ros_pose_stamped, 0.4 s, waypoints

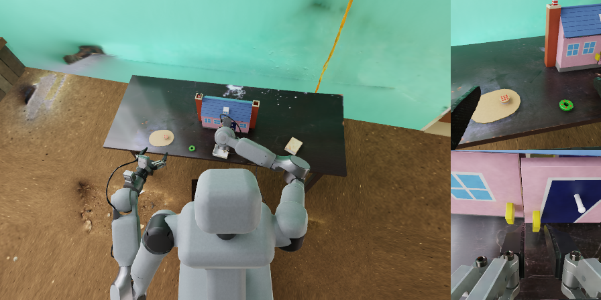R 627 -8 73, 61 -6 -79, -10 -100 0, 22. L 416 329 221, 92 -27 -29, -27 -96 2, 100. Camera -142 7 1274, 47 -1 -88, 0 -100 1
right_pose: {position: {x: 0.6271, y: -0.0083, z: 0.0732}, orientation: {x: 0.946, y: -0.046, z: 0.322, w: 0.015}}
right_gripper: {position: 0.0217}
left_pose: {position: {x: 0.4159, y: 0.3293, z: 0.2208}, orientation: {x: 0.796, y: -0.104, z: 0.589, w: 0.092}}
left_gripper: {position: 0.1004}

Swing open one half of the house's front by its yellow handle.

right_pose: {position: {x: 0.6344, y: -0.0101, z: 0.0629}, orientation: {x: 0.946, y: -0.046, z: 0.321, w: 0.016}}
right_gripper: {position: 0.0212}
